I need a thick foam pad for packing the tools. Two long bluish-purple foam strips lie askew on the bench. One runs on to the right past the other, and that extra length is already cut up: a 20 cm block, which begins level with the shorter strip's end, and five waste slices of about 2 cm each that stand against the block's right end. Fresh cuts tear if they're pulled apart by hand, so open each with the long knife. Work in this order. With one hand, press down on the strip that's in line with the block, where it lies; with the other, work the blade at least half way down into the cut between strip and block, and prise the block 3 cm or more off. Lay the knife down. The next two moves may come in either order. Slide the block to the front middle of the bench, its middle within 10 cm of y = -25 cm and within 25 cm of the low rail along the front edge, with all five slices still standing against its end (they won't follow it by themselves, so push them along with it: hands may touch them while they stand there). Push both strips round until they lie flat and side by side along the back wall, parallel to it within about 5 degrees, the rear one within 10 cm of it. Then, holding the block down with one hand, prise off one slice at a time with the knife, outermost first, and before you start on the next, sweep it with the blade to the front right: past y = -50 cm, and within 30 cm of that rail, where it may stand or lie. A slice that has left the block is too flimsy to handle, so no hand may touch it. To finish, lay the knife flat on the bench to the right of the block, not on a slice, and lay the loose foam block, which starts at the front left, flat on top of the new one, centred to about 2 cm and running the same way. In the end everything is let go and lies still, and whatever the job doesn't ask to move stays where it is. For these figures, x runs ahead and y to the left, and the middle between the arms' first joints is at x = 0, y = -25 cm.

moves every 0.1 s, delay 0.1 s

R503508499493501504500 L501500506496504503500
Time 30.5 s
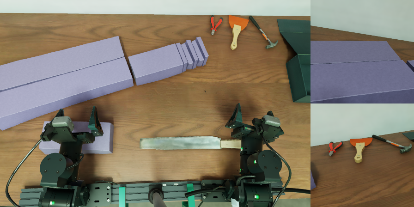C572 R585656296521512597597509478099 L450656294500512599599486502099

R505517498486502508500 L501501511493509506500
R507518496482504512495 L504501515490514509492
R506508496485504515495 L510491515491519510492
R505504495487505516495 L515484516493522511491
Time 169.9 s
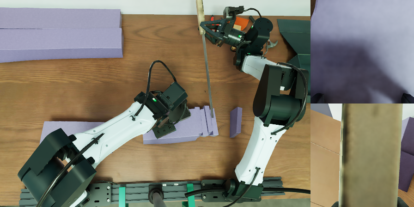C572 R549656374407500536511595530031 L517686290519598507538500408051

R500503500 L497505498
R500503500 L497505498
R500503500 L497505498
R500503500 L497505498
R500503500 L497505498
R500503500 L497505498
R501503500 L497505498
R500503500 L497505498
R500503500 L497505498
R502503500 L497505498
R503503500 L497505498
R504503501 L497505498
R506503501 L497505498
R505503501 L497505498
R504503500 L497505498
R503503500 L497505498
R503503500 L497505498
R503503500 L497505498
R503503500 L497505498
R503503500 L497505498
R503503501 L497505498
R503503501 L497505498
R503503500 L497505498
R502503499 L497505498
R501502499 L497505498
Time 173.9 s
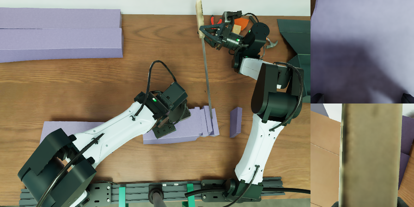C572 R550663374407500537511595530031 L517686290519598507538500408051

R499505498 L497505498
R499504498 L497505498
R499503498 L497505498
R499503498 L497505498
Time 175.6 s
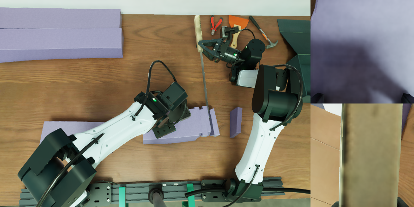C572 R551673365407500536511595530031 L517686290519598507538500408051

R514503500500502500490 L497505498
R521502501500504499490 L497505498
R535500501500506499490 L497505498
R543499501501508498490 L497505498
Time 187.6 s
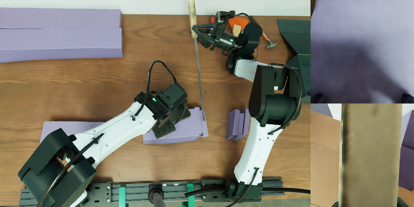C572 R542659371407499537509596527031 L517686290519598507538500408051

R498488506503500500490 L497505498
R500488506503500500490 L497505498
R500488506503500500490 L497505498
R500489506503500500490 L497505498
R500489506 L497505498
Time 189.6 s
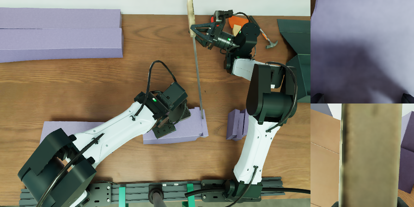C572 R541660373407498536509595529031 L517686290519598507538500408051

R500512499 L497505498
R500513499 L497505498
R500510499 L497505498
R500507499 L497505498
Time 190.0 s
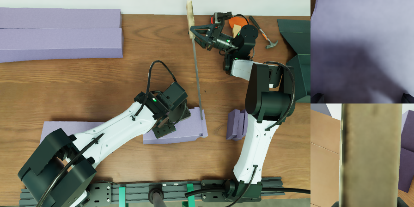C572 R541663373407498536509596528031 L517686290519598507538500408051

R500504498 L497505498
R500503498 L497505498
R500503498 L497505498
R500503498 L497505498
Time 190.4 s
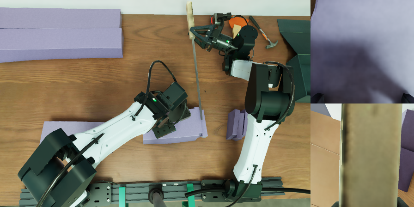C572 R541664373407498536508596527031 L517686290519598507538500408051

R500503498 L497505498
R500504498 L497505498
R500504498 L497505498
R500504498 L497505498
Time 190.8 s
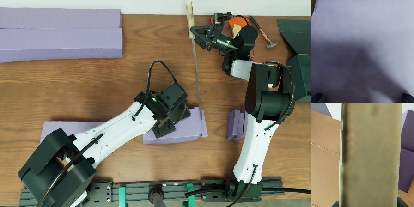C572 R541663373407497536508596528031 L517686290519598507538500408051

R500504498 L497505498
R500504498 L497505498
R500504499 L497505498
R500503499 L497505498
R500503499 L497505498
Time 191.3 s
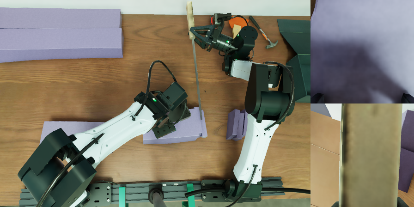C572 R541664373407498537508596527031 L517686290519598507538500408051

R500503499 L497505498
R500502499 L497505498
L497505498
L497505498
L497505498
R500494499 L497505498
R500486499 L497505498
R500479499 L497505498
R500471499 L497505498
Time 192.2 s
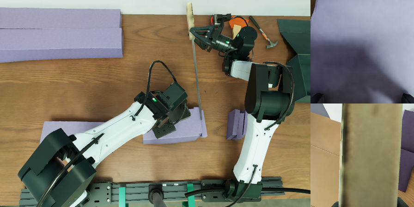C572 R541665373407498537509596526031 L517686290519598507538500408051

R500469499503500500490 L497505498
R500467499504500500490 L497505498
R499467499504500500490 L497505498
R500467499504499501490 L497505498
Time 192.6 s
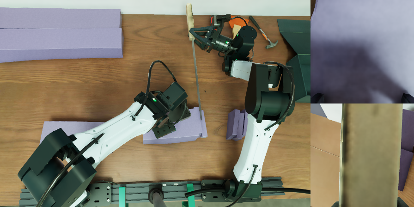C572 R541666373407500537510596525031 L517686290519598507538500408051

R500467499504499501490 L497505498
R499467499504499501490 L497505498
R500469499503500501490 L497505498
R500475499 L497505498
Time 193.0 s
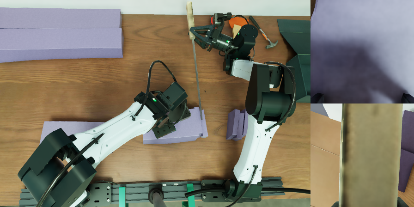C572 R541662373407499537511595529031 L517686290519598507538500408051

R500486500498500502490 L497505498
R500496501495500503490 L497505498
R500502501493500503490 L497505498
R500502501494500502490 L497505498
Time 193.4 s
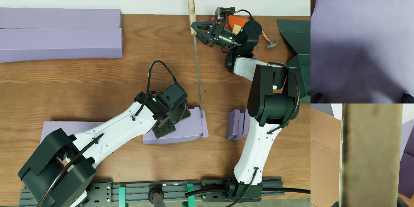C572 R541657373407498537511593534031 L517686290519598507538500408051

R500503501495500502490 L497505498
R500502501497500501490 L497505498
R500502501 L497505498
R500502501 L497505498
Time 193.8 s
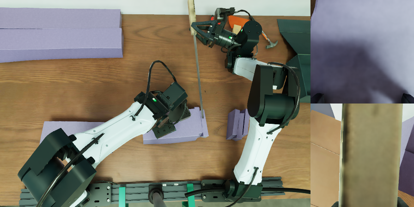C572 R541657373407498537509595530031 L517686290519598507538500408051

R500502501 L497505498
R500502501 L497505498
L497505498
L497505498
L497505498
L497505498
L497505498
L497505498
L497505498
L497505498
R500502500 L497505498
R501502500 L497505498
R502502501 L497505498
R503502501 L497505498
R504502501 L497505498
R503503500 L497505498
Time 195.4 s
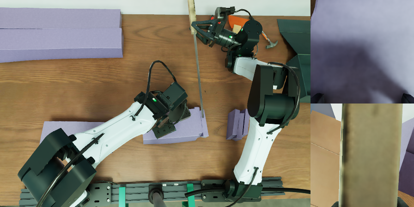C572 R541656373407497537509595530031 L517686290519598507538500408051

R503504500 L497505498
R502504500 L497505498
R502504500 L497505498
R502504500 L497505498
R501504500 L497505498
R501503500 L497505498
R501502500 L497505498
L497505498
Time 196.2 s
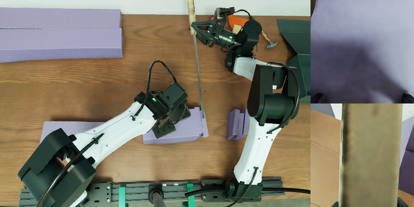C572 R541657373407498536509595530031 L517686290519598507538500408051

L497505498
R501506500 L497505498
R501511500 L497505498
R501514500 L497505498
R501510500 L497505498
R501507499 L497505498
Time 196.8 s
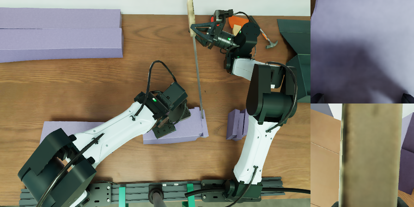C572 R541660373407498536509595529031 L517686290519598507538500408051

R501506499 L497505498
R501508499 L497505498
R501511499 L497505498
R501511499 L497505498
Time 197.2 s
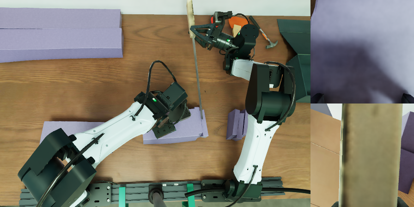C572 R541662373407498536509595529031 L517686290519598507538500408051

R501507499 L497505498
R501505499 L497505498
R501503499 L497505498
R501502499 L497505498
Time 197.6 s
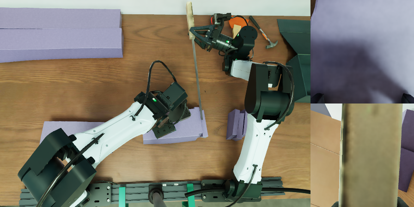C572 R541664373407498536508596527031 L517686290519598507538500408051

R501502499 L497505498
R501502499 L497505498
R501503499 L497505498
R501503499 L497505498
R501503499 L497505498
R501503499 L497505498
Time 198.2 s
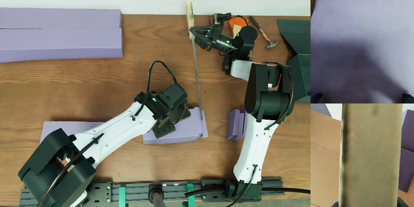C572 R541664373407497536508596527031 L517686290519598507538500408051

R501503499 L497505498
R501503499 L497505498
R501503499 L497505498
R500503499 L497505498
R500502499 L497505498
R500502499 L497505498
R499502499 L497505498
R499502499 L497505498
R499501499 L497505498
R499501498 L497505498
R499501499 L497505498
R499501498 L497505498
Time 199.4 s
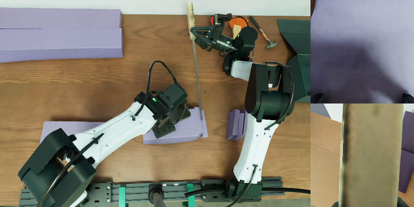C572 R542664373407498537509596528031 L517686290519598507538500408051

R498500499 L497505498
L497505498
R499494499 L497505498
R499488499 L497505498
R499482499 L497505498
R499475499 L497505498
R499474498 L497505498
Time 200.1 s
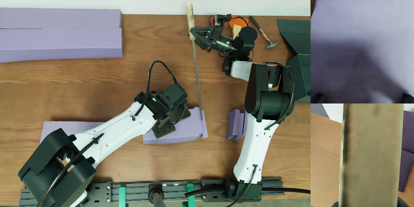C572 R542666373407499537509596527031 L517686290519598507538500408051

R499472498 L497505498
R499471498 L497505498
R499471498 L497505498
R499471498 L497505498
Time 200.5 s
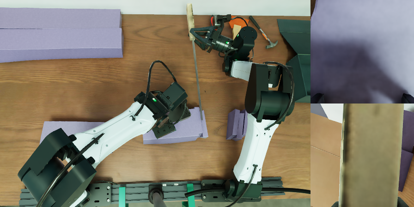C572 R542666373407499537510596527031 L517686290519598507538500408051

R499474499 L497505498
R499482501 L497505498
R500491502496501502490 L497505498
R501497503494501503490 L497505498
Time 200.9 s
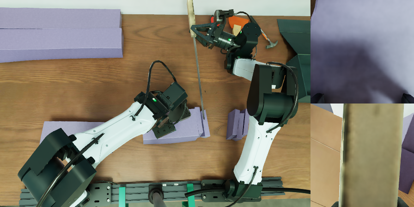C572 R541659372406498535511593534031 L517686290519598507538500408051

R500497503494501503490 L497505498
R501497503494501503490 L497505498
R500497503495501503490 L497505498
R500497502495501502490 L497505498
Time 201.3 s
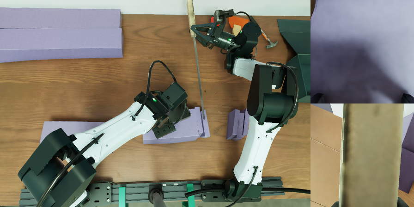C572 R541660372406498535510594533031 L517686290519598507538500408051

R500497502496501502490 L497505498
R500497502 L497505498
R500497502 L497505498
R500497502 L497505498
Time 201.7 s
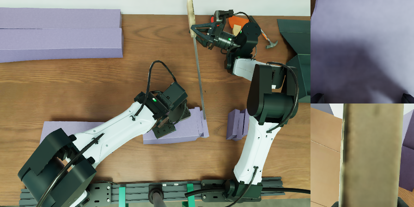C572 R541660372406498535509596528031 L517686290519598507538500408051

R500497502 L497505498
R500497501 L497505498
R500497501 L497505498
R500497500 L497505498
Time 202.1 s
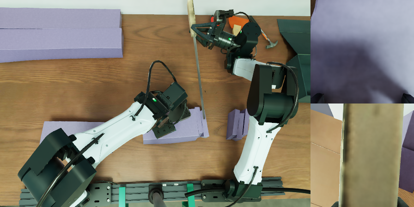C572 R541660373407498536509596528031 L517686290519598507538500408051

R500498500 L497505498
L497505498
L497505498
L497505498
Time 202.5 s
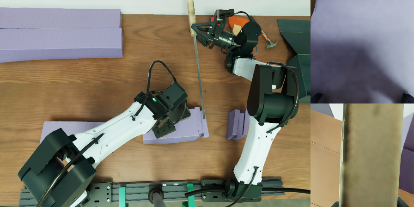C572 R541659373407498536509595529031 L517686290519598507538500408051

L497505498
L497505498
R501500500 L497505498
L497505498
R501500500 L497505498
L497505498
L497505498
L497505498
L497505498
L497505498
L497505498
L497505498
L497505498
L497505498
R501507500 L497505498
R501511500 L497505498
R501515500 L497505498
R501517500 L497505498
R501521500 L497505498
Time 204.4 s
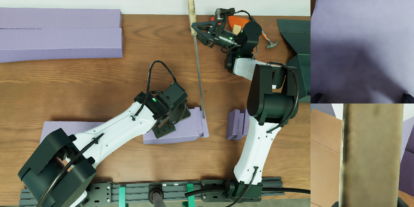C572 R541658373407497536509594532031 L517686290519598507538500408051

R501525500497500500490 L497505498
R501529501496500500490 L497505498
R501533501495500500490 L497505498
R501536501494500500490 L497505498
